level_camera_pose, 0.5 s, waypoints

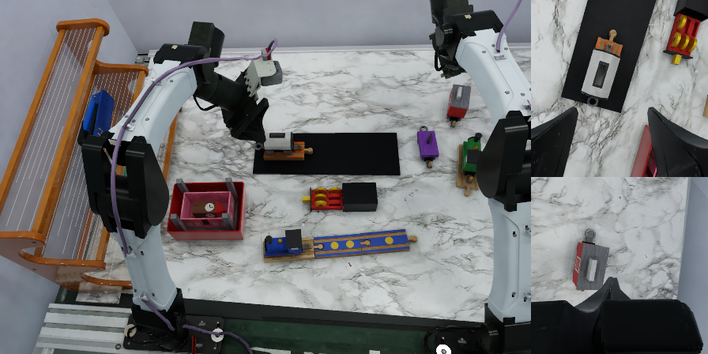R 353 722 661, 43 72 54, 88 -48 -5, 0. L -98 718 546, 69 72 7, 22 -11 -97, 70. Camera 865, -10 86 50, 99 12 0
R588680415543572554588452495000 L476679387569572507522489403070

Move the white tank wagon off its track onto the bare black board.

R589680415543573553588452496000 L481693391576564493493498400070
